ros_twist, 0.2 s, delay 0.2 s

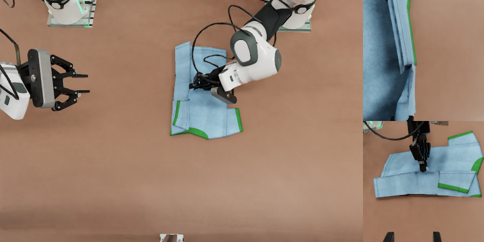R 554 -244 390, -36 58 -73, 92 10 -37, 39. L 402 66 76, -4 -74 -67, -4 -67 74, 12. Camera 873 28 1040, -32 -1 -95, -2 100 0

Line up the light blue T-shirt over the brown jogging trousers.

right_twist: {linear: {x: 0.000, y: 0.000, z: 0.000}, angular: {x: 0.00, y: 0.00, z: 0.00}}
right_gripper: {position: 0.038}
left_twist: {linear: {x: -0.001, y: 0.002, z: -0.001}, angular: {x: 0.00, y: 0.00, z: 0.00}}
left_gripper: {position: 0.000}
